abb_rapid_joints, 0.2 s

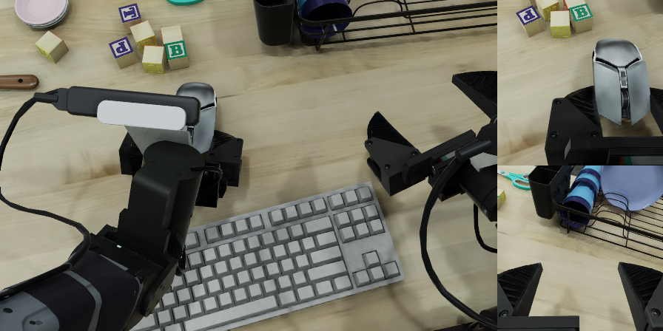R joints 6 24 15 -10 -4 -10, 276 -208 168, 92 17 -34, 23 -96 14, 93. L joints -38 92 25 33 -17 -10, 341 54 50, 81 -25 -54, -30 -95 -2, 62. Camera 61 32 660, 34 -7 -94, -20 -98 0
T_ROB_R: MoveAbsJ [5.7,24.4,14.7,-10.0,-3.9,-10.4], vmax, fine, tool0;
T_ROB_R: g_MoveTo 93.0;
T_ROB_L: MoveAbsJ [-38.0,91.7,24.6,33.0,-17.4,-10.1], vmax, fine, tool0;
T_ROB_L: g_MoveTo 61.8;

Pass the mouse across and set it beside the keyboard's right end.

T_ROB_R: MoveAbsJ [9.0,44.6,32.8,-23.7,-10.3,-27.7], vmax, fine, tool0;
T_ROB_L: MoveAbsJ [-29.8,83.1,36.6,5.1,4.0,10.1], vmax, fine, tool0;
T_ROB_L: g_MoveTo 20.7;
